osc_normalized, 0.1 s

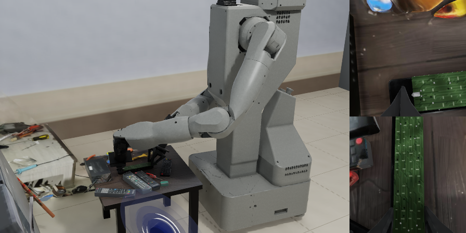R 467 2 28, 53 7 -85, 4 -100 -6, 38. L 623 8 23, -5 -45 -89, -100 9 1, 0. Camera 967 1701 907, -32 -88 -34, -94 34 0

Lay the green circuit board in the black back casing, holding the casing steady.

[0.003, 0.000, 0.000, 0.000, 0.000, 0.000, 0.40, 0.001, -0.001, 0.003, 0.000, 0.000, 0.000, 1.00]
